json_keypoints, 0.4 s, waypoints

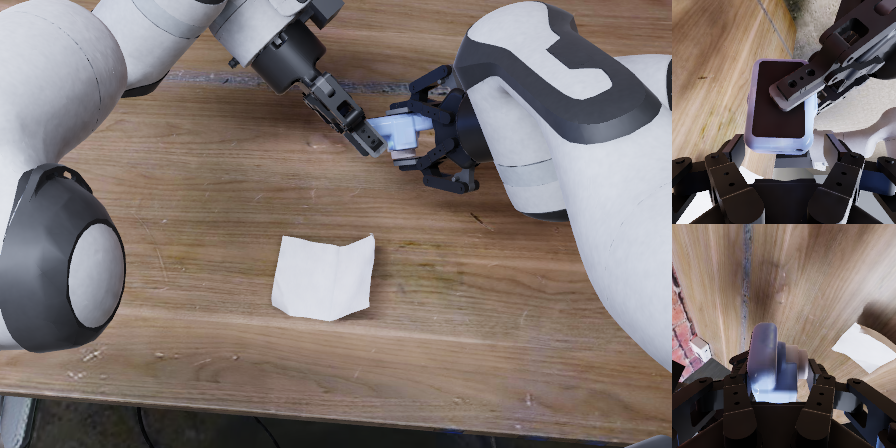R 577 -44 197, 25 66 -71, -84 -22 -50, 46. L 567 -6 190, -55 -72 -42, -48 -13 87, 69. Camera 85 -1 1047, 41 3 -91, 7 -100 0
{"right": {"points": [546.3, -123.6, 282.1, 604.3, -37.1, 213.8, 548.7, -51.5, 180.6]}, "left": {"points": [633.1, 81.0, 240.3, 545.5, -11.7, 229.0, 588.5, 0.2, 151.5]}}

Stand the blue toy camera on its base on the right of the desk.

{"right": {"points": [546.5, -136.6, 273.5, 587.1, -54.6, 194.7, 564.6, -59.9, 182.0]}, "left": {"points": [659.6, 155.7, 273.7, 568.3, 62.0, 269.2, 618.8, 75.9, 178.2]}}
